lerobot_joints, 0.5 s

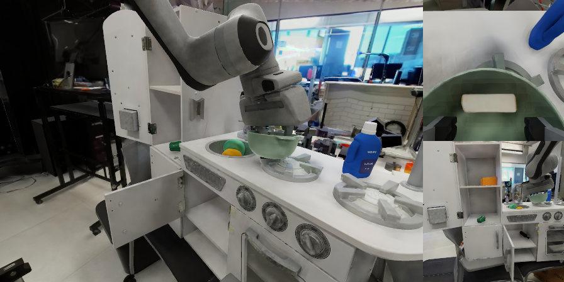R joints 5 41 -14 -91 -14 139 78, 720 -127 338, 12 -33 -94, -49 -84 24, 60. Camera 245 -278 484, 77 55 -32, 59 -81 3
{"j1.pos": 4.8, "j2.pos": 40.9, "j3.pos": -14.4, "j4.pos": -90.5, "j5.pos": -14.4, "j6.pos": 138.5, "j7.pos": 78.3, "grip.pos": 76}

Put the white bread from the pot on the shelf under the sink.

{"j1.pos": 4.8, "j2.pos": 43.0, "j3.pos": -14.9, "j4.pos": -88.6, "j5.pos": -15.0, "j6.pos": 139.3, "j7.pos": 78.8, "grip.pos": 78}
